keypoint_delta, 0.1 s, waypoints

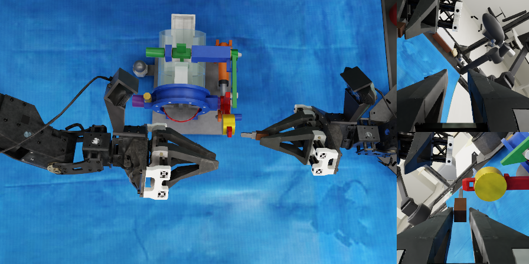R 130 634 127, -100 -4 1, -2 71 70, 10. L 30 561 79, 99 12 -2, 9 -81 -59, 12. Camera 809, 2 98 21, 100 -2 0

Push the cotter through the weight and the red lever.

R500504507499512509501496495 L501501499499503505500495499
